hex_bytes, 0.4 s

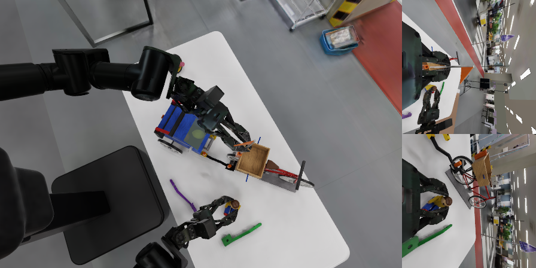R 125 824 -79, 83 45 34, 37 3 -93, 35. L 135 586 106, 75 34 -57, -61 0 -79, 6. Camera 899, 0 97 24, 100 0 0

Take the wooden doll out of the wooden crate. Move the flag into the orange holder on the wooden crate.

8057FF802800800800FFF7747FE82E8037FF803FFF
